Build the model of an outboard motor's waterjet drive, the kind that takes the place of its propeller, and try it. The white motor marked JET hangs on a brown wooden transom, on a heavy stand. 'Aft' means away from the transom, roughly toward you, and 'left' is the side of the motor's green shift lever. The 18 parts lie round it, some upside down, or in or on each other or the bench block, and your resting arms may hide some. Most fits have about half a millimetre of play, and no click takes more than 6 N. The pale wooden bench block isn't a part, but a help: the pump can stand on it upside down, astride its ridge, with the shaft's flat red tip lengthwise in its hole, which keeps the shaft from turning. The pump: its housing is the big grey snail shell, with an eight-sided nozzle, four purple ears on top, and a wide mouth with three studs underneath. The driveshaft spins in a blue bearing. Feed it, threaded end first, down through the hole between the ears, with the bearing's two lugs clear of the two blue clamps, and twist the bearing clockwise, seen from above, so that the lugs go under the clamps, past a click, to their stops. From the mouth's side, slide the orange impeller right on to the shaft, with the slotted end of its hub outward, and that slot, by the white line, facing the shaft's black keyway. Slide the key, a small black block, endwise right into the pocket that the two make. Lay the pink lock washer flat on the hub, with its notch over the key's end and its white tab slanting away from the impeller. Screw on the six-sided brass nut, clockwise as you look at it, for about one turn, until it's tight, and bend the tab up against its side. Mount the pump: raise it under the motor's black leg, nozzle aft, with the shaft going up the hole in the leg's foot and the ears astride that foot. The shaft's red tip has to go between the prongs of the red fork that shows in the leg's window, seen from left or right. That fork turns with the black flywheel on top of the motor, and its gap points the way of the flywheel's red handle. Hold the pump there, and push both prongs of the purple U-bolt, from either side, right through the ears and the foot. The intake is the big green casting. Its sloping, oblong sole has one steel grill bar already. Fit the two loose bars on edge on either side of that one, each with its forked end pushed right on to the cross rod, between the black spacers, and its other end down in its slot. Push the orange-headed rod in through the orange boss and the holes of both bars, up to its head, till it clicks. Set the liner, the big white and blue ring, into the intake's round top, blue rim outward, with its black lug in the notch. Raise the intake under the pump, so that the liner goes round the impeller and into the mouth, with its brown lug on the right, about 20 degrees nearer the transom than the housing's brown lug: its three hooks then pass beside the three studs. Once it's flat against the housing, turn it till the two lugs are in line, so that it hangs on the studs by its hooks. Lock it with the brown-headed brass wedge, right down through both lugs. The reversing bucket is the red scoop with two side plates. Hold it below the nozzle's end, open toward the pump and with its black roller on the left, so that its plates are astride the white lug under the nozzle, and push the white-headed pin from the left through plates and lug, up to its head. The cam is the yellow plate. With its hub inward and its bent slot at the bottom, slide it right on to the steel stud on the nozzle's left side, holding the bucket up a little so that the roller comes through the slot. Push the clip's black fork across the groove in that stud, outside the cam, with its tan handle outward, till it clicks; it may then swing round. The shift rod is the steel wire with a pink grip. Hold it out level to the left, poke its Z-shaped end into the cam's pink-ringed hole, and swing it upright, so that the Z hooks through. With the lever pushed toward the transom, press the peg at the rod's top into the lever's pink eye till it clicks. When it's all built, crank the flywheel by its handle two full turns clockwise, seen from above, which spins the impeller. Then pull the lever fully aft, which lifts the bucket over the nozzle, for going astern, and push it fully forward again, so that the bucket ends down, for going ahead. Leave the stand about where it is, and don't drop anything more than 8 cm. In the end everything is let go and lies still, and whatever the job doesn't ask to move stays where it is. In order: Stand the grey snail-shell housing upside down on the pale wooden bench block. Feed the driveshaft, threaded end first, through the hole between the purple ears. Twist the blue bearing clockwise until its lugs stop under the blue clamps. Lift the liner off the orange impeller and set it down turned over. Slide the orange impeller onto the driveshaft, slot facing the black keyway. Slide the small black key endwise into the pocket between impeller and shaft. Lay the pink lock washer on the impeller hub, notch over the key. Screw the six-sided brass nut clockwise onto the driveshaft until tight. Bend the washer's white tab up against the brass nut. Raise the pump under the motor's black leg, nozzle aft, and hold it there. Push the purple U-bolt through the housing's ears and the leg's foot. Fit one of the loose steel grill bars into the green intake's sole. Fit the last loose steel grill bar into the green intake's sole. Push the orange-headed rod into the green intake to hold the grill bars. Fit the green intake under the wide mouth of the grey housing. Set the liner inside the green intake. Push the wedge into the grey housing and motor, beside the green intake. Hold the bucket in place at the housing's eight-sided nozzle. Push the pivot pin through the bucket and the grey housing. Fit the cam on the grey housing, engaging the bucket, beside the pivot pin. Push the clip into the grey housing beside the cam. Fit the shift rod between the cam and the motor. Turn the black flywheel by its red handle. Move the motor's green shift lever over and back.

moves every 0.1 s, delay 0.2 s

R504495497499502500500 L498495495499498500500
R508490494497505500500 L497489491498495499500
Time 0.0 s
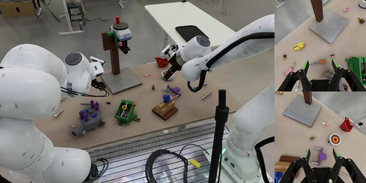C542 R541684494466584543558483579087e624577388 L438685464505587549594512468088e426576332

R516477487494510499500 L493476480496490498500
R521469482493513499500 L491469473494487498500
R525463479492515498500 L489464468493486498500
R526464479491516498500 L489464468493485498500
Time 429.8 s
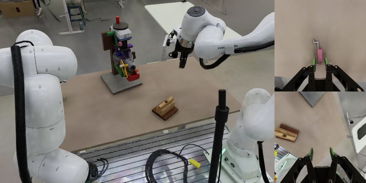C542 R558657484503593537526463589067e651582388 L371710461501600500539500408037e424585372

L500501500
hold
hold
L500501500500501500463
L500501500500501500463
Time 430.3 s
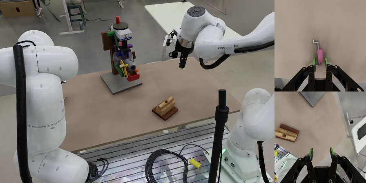C542 R558657484503593537526463589067e651582388 L371712461500600500539500408037e424585373

L500501500500500500467
L500500500500500501477
L500500500500500501483
L500500500500500501483
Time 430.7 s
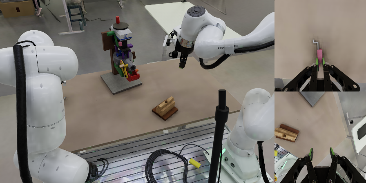C542 R558657484503593537526463589067e651582388 L371712461500600500539500408017e424585373

L500501500500499500483
L499500500
L500500500
L500500500
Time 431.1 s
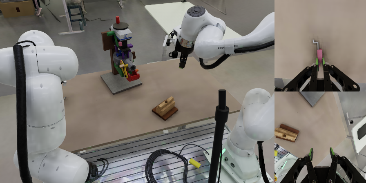C542 R558657484503593537526463589067e651582388 L371712461500600500539500408017e424585373

L500500500
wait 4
R494494497498497500500 L500497500
R489489495497495500500 L500494500
R481481491495493500500 L503487500501500501490
R478478489494491500500 L506483500502500502490
R478478489493491500500 L508484499503500502490
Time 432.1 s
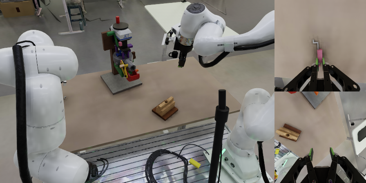C542 R555654482501594535521466592067e651581389 L371710462500600500539500408017e424585372

R479478490494492500500 L511487500506500503490
R478478489494491500500 L516487501508500504490
R476476487493490500500 L521486501509500504490
R486485493495494500500 L512491499505500503490
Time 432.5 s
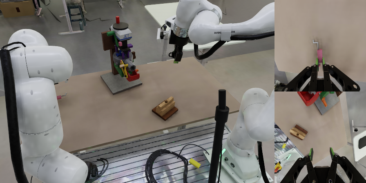C542 R546645477497596527508474596067e647580393 L375704462497600507539508408017e422582364

R486485495496495500500 L511492500506499503490
R482482491495492500500 L517491503509499505490
R475473487493490500500 L526487502512500505490
R485484494495494500500 L514493499507500503490
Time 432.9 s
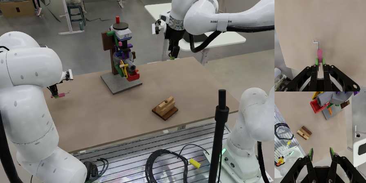C542 R538637473495598519497480598067e642579396 L381700464491598517539519410017e418579355

R486486495496495500500 L510492500506499504490
R483482491495492501500 L516490504508499505490
R476473487493490500500 L525487503511499506490
R485484494496495499500 L512492499507499503490
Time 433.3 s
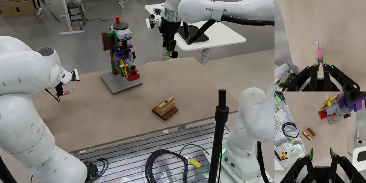C542 R531630469493599511486488598067e636578399 L389696465486595528538531413017e414578346

R486485496496495500500 L511491501508499504490
R482481491495492501500 L519488503510500505490
R480475489494491500500 L524487502511500506490
R483483493496494499500 L523486502512499506490
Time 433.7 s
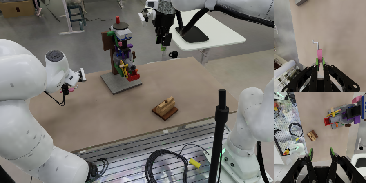C542 R523622464491600504475494597067e628577401 L396692466480590540537544418018e414577341

R488488496496495500500 L526483504514499507490
R495491498497497500500 L522488502511499506490
R499495500 L520487502511498506490
L522484504513499506490
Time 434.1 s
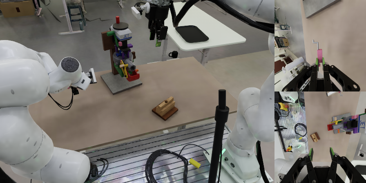C542 R516615461492600496466501594067e619577402 L407686467473580554533560427018e417576337

L521485504511500505490
L521486503511499505490
L522485503512498506490
L523485503512499506490
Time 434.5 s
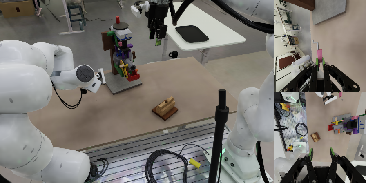C542 R516614461492600496466502594067e617577402 L416681469467569565529573438018e420576334

L523487503511499506490
L520486504512499506490
L522486503511499505490
L524487502512499505490
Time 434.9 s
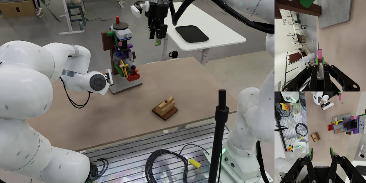C542 R516614461492600496466502594067e618577403 L425675470461555574523584451018e422576332

L521485504513499506490
L522487504511500505490
L524489502511499505490
L518486504511498505490
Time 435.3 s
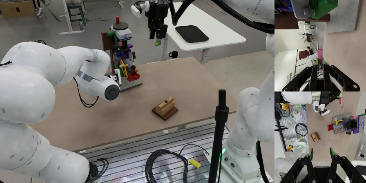C542 R516614461492600496466501594067e618577403 L436669471456538582517593466018e424576333

L524485504511500506490
L519492503508500504490
L511491504507499503490
L514490503507500503490
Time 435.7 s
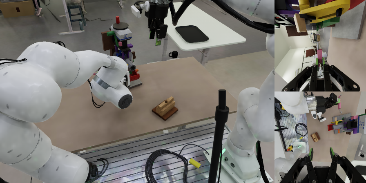C542 R516614461492600496466501594067e618577403 L444665472453523585510597479018e427576337

L512493501506500503490
L508494502505500502490
L506494503504500501490
L507496502503500501490
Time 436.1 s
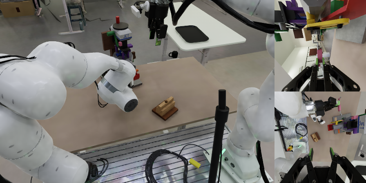C542 R516614461492600496466501594067e618577403 L449662473452514587506599487018e430576340

L506496502503500502490
L507495501503500502490
L507495501504499502490
L505496501
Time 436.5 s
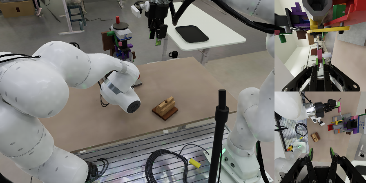C542 R516614461492600496466501594067e618577403 L451661473452510587504600491018e431577342

L502499501
hold
L499498501
L500498501
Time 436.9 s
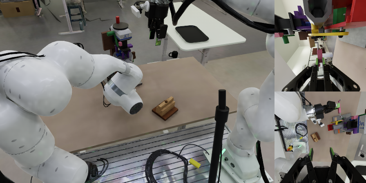C542 R516614461492600496466501594067e618577403 L453660474451507587503600494018e433577344

L500498501
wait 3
L501499500
L502499500499500500490
L504499501
L506499501498500499490
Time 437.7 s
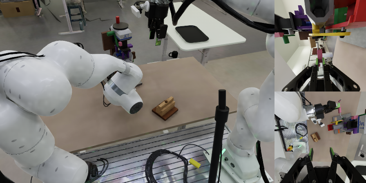C542 R516614461492600496466501594067e618577403 L453660474451507587503600494018e432577344

L506500501
L505501502
L504501501
L503501501
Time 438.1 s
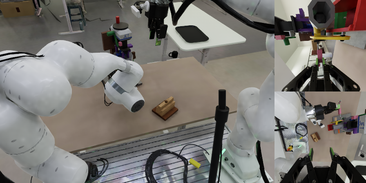C542 R516614461492600496466501594067e618577403 L455659474451509587504600492018e433577344

L502500500
hold
hold
hold
